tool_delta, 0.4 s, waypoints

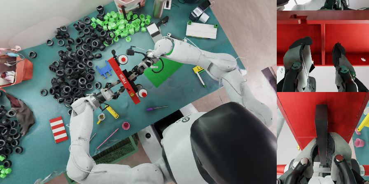R -47 958 115, -73 6 -68, -16 95 25, 13. L -91 960 80, 85 1 52, -49 -31 81, 30. Camera 1265, 0 100 4, 100 0 0

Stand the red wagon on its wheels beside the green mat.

R500500500500500500487 L499500515500500500499
